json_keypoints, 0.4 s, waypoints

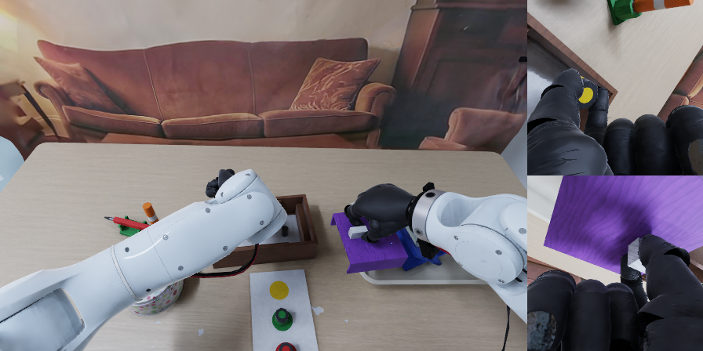R 420 -205 169, -13 49 -86, -99 -13 7, 12, tips 14 -136 185, 8 -159 187, -6 -136 119, 4 -134 105, 26 -135 103. L 505 87 111, -16 26 -95, 98 13 -13, 22, tips 18 135 190, 20 170 187, -1 143 106, 14 142 90, 39 133 86. Camera 89 -14 686, 69 0 -73, -1 -100 -1
{"right": {"points": [435.3, -263.5, 272.9, 435.4, -202.6, 168.3, 403.7, -206.9, 170.7], "thumb": [13.5, -136.4, 185.1], "index": [8.5, -158.7, 186.5], "middle": [-5.7, -135.8, 118.8], "ring": [4.1, -134.5, 105.0], "little": [25.6, -135.4, 102.9]}, "left": {"points": [523.5, 56.3, 225.9, 525.7, 89.8, 108.8, 484.1, 84.5, 114.1], "thumb": [17.8, 135.5, 190.4], "index": [19.7, 169.7, 186.8], "middle": [-1.5, 142.7, 106.0], "ring": [14.2, 142.4, 90.1], "little": [39.5, 133.1, 85.9]}}

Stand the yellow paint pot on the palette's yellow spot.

{"right": {"points": [435.5, -263.6, 273.2, 429.7, -203.6, 168.9, 409.9, -206.3, 170.4]}, "left": {"points": [477.4, 40.2, 259.5, 490.7, 60.6, 141.5, 470.9, 63.5, 141.5], "little": [39.4, 133.2, 85.8]}}
